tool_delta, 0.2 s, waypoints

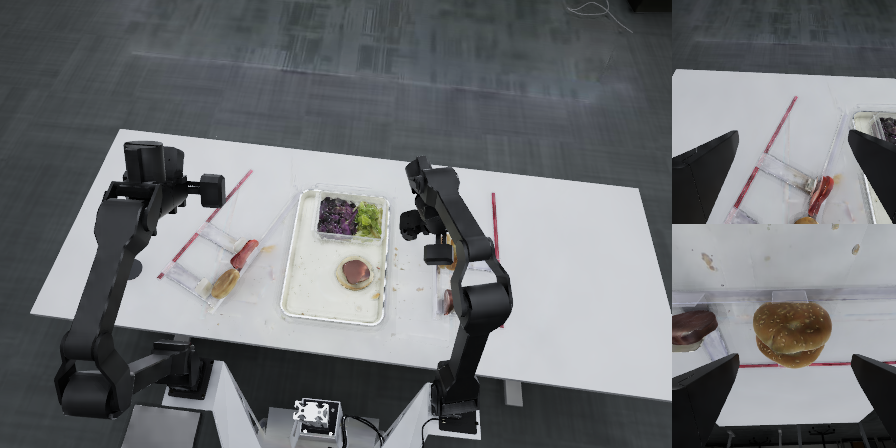R 282 875 422, 41 91 -3, 13 -3 99, 85. L -289 701 468, 6 67 74, 100 -1 -7, 86. Camera 999, 2 89 46, 100 -2 0

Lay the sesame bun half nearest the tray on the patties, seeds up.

R504498541499500499501 L500500500
